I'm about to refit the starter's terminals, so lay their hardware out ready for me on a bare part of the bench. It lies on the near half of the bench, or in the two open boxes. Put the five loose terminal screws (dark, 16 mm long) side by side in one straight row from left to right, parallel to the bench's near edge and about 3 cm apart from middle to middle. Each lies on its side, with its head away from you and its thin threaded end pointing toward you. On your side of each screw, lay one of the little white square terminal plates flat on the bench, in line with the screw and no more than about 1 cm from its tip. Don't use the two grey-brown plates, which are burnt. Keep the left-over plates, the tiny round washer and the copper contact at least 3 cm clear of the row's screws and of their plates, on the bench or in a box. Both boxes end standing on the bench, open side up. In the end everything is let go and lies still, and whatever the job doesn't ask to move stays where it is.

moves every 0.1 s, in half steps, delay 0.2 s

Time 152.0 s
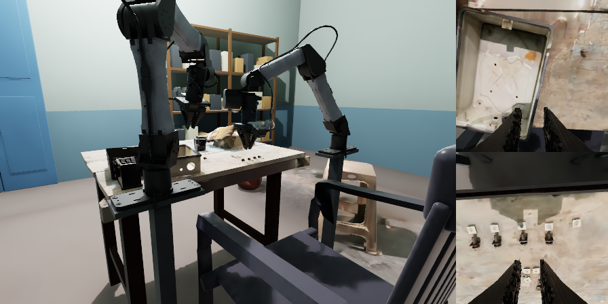C513 R524555478503600502415503448019 L474528456481596522579501562022

R565442567501538502500 L528542562495472477500
R565444566501538502500 L528540562495470477500
R567446567501536502500 L528544562495470478500
R567450567502538499500 L527550561493470479500
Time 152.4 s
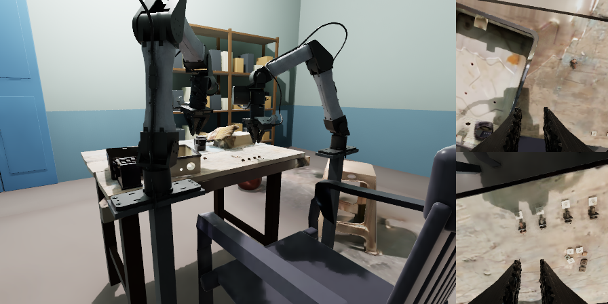C513 R534550488504600501408504462019 L477535465486598516570499571022

R571452566501536497500 L527552559491470480500
R567454561501534497500 L524550555491470480500
R565456553501530497500 L521544548493474483500
R558460543501526497500 L518536538493478485500
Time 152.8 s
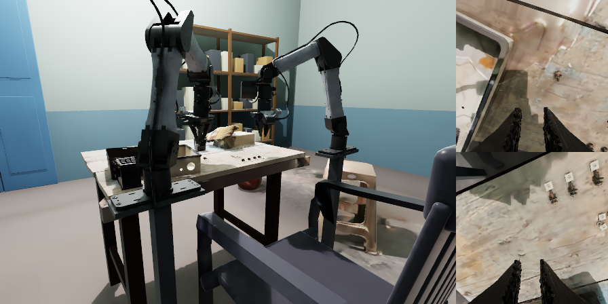C513 R543545501503600500402503480019 L480544475492599509559498581022

R551466534501522497500 L518530530494482487500
R544470526501520497500 L514524525496484489500
R540472521501518497500 L510524518497486490500
R537474518501516497500 L507524515497490490500
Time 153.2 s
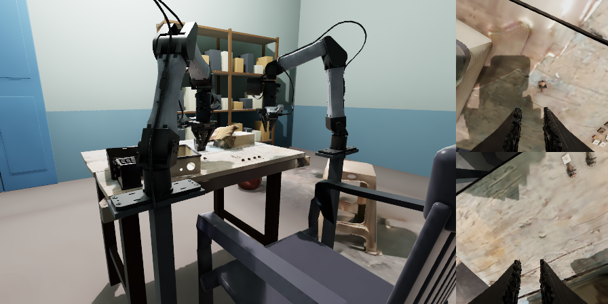C513 R548542507503600500401503490019 L482549480495600506552498585022

R535474516501514497500 L506524513498492492500
R534476514501512497500 L506524513498492492500
R533474513501512497500 L506522513498492494500
R533474513501512497500 L506524513498492494500
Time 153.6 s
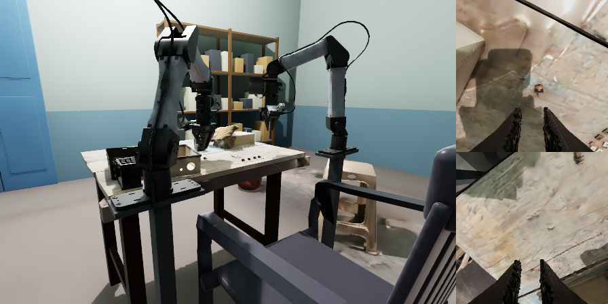C513 R551541510503600500400503494019 L482551481496600505550498587022

R531476511501512497500 L506522511498494494500
R527478506501510497500 L506518511498494494500
R524480503501508497500 L505514509498496494500
R523480499502506499500 L504512507498496494500
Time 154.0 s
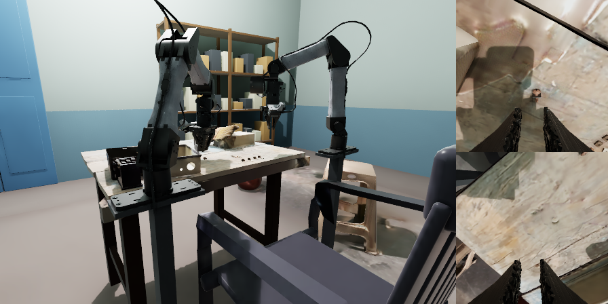C513 R552540512503600500400503497019 L482553482496600505549498587022

R523480499502506499500 L504510507498496494500
R521480500502506499500 L504510505498496494500
R519480500502506499500 L502508506498496494500
R517484501502506499500 L501504504
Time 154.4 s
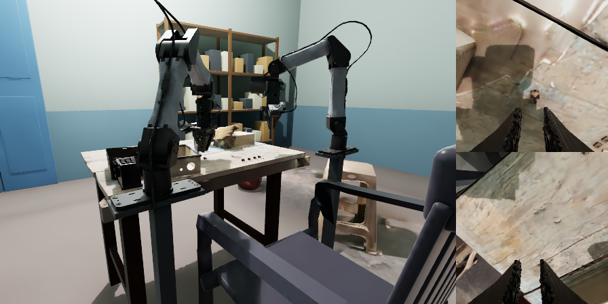C513 R553540512504600500400504497019 L482554482497600504548498587022

R513490500
R507496502
R503500503
hold
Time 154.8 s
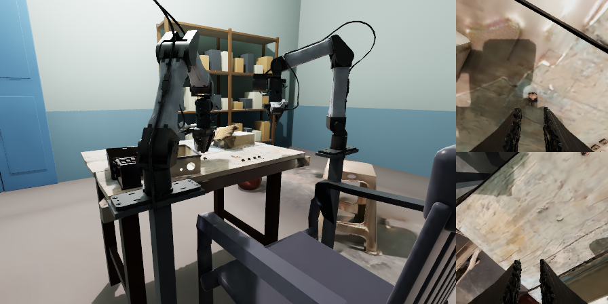C513 R555538511503600500400503500019 L482555483499600504547497588022

R499502504
R499502503
R499502503
hold
L502510499
L504518499
L504520499
L505524494
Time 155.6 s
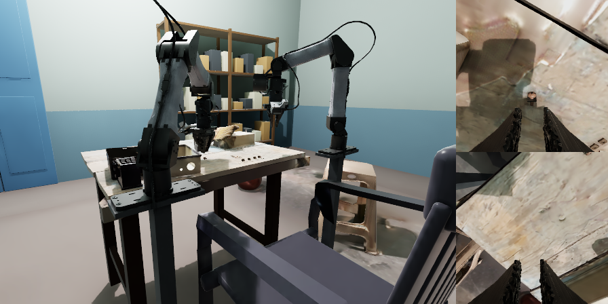C513 R555538511504600500400504500019 L482555483499600505547496588022

L503528491
L502530487494502502500
L501530483494502502500
L500532481492502502500
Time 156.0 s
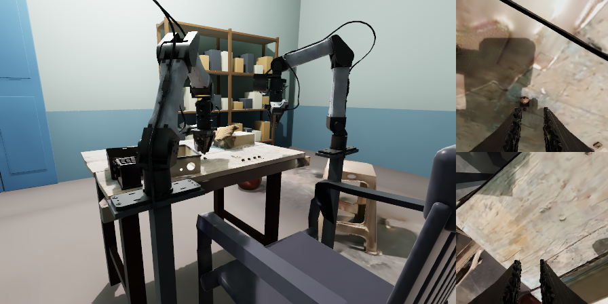C513 R555538511504600500400504500019 L483556485499600506546495588022

L500532481494502502500
L500530481494502502500
L500526479494502502500
L500522479492502502500
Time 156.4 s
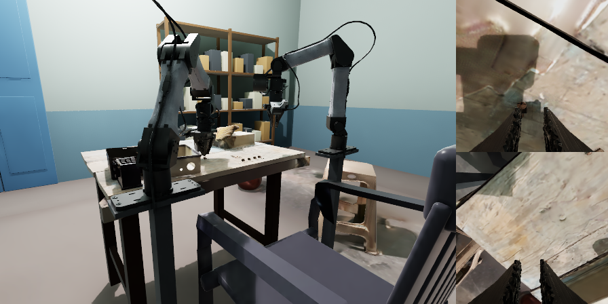C513 R555538511504600500400504500019 L483558485499600506546495588022

L500520479492502501500
L500520479492502501500
L500518479494502502500
L500514481494502502500
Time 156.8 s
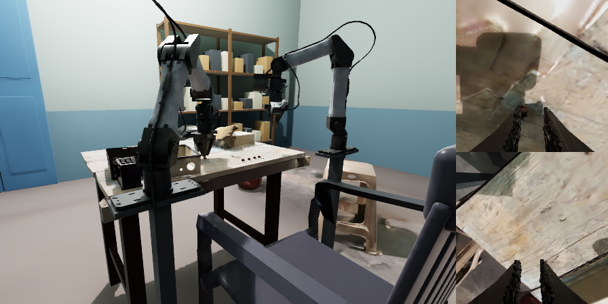C513 R555538511504600500400504500019 L483559485499600506546495588022

L498514482494502502500
L500514481494502502500
L500514481494502502500
L500504481494502502500
L500496481494502502500
L498484482494502502500
L498474482494500502500
L498474482494500502500
L498476482494502502500
